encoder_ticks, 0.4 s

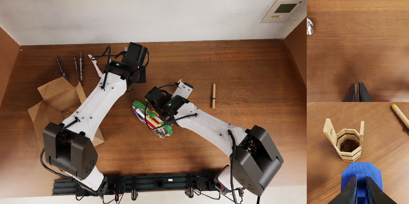R joints 43 101 68 -44 44 71, 338 -99 122, 57 -41 -71, -56 -83 2, 11. L joints -25 105 91 -46 -13 -21, 440 99 172, 51 1 -86, 1 -100 -1, 4. Camera 67 31 793, 36 -2 -93, -3 -100 0
2532,3195,2818,1544,2549,2855,11,1766,3248,3086,1527,1897,1814,4

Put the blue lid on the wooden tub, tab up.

2539,3271,2881,1548,2581,2882,4,1763,3229,3092,1529,1886,1817,4
